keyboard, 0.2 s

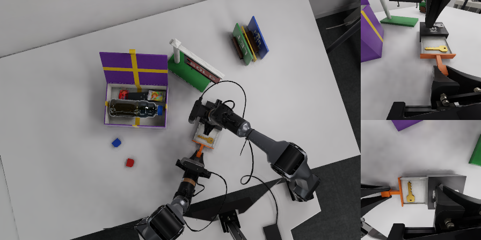R 100 1414 154, -13 99 6, 38 -1 92, 9. L 63 1452 10, 30 57 76, 93 0 -37, 18. Camera 1470, -1 99 10, 100 1 0

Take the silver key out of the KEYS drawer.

R> f1 x9 L> x12
